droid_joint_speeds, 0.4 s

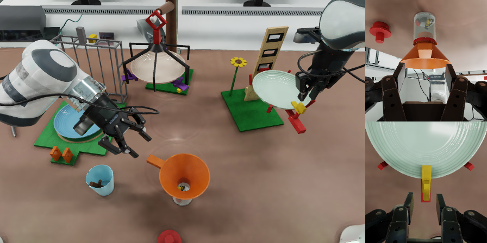R joints -15 -35 34 -148 20 117 -6, 359 -387 263, 0 -1 -100, 21 -98 1, 30. L joints -44 -2 0 -146 -75 129 -46, 239 94 182, -37 -69 -62, 88 -48 0, 56. Camera -134 6 728, 65 -4 -76, -2 -100 3

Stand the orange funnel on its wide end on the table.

[-0.01, 0.00, 0.00, 0.00, 0.00, 0.00, 0.00, 0.65, 0.00, 0.02, 0.00, 0.01, 0.00, -0.02, 0.02, 0.34]
